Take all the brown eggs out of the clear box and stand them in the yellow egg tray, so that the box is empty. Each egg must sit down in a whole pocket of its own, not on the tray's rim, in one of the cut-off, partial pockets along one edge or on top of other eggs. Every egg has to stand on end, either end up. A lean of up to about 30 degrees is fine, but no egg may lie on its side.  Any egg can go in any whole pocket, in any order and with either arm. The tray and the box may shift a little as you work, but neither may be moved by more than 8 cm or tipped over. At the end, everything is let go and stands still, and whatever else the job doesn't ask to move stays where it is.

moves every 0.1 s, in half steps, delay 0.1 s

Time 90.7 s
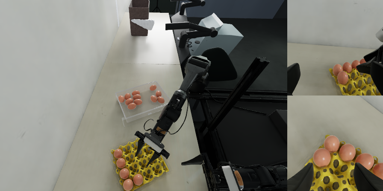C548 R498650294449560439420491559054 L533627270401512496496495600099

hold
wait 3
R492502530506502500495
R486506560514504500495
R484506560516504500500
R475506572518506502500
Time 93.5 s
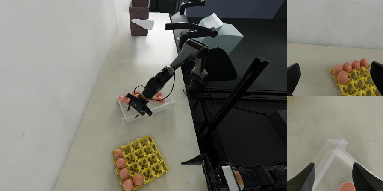C548 R483656360450586493423459549049 L533627270401512496496495600099

R479502568520500490500
R475506582522498486500
R482510564518498488500
R482516566518498484500
R481522570520496480500
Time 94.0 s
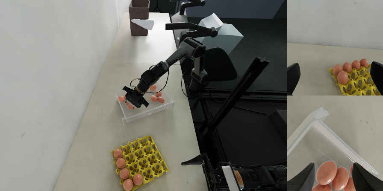C548 R480655373456589504420458543049 L533627270401512496496495600099

R479524582522496478500
R486520560516496482500
R488522560516494480500
R486524562516492476500
R485526568516492474500
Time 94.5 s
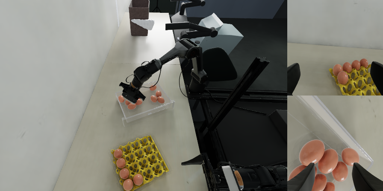C548 R476657387466593515414463535049 L533627270401512496496495600099

R490524552510494480500
R494524542508496482500
R494524534506496482500
R492522532504496484500
R496522530504496484500
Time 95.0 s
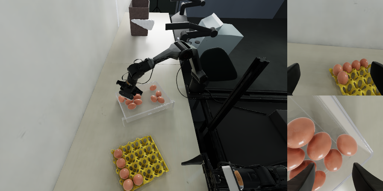C548 R474659397476595520409470529049 L533627270401512496496495600099

R498520524502496486500
R498520520502498488500
R496518518500498490500
R496518518500498490500
R496518518502498490500
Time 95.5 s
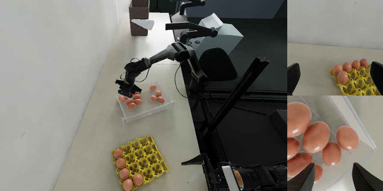C548 R473661401481596522407475527049 L533627270401512496496495600099

R498518514502498490500
R500516508500500492500
R500514504
R500512502
R500512502
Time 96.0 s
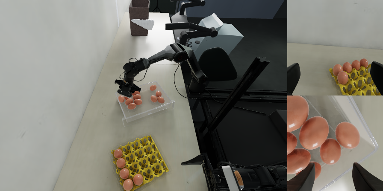C548 R473661402483596523406477527049 L533627270401512496496495600099

R500512502
R500510502
R500506500
hold
hold
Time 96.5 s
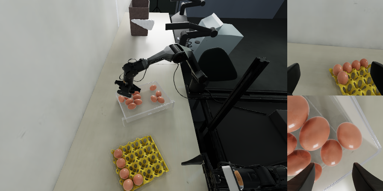C548 R473663403485596522406479527049 L533627270401512496496495600099

hold
R500520504496500502500
R502540508492500504500
R500558510488500506500
R492562508486500510500
R488552504488500508500
